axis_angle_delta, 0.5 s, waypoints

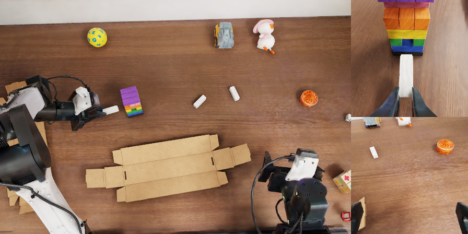R 212 -267 117, 88 -11 -47, -15 -99 -4, 100. L 394 243 40, 20 -79 -58, -97 -24 0, 14. Camera 33 30 896, 37 -1 -93, -3 -100 0

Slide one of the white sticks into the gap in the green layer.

left position: 0.3 -0.9 0.0; rotation: 0.53 0.67 -0.52 1.4; gripper: 0.9
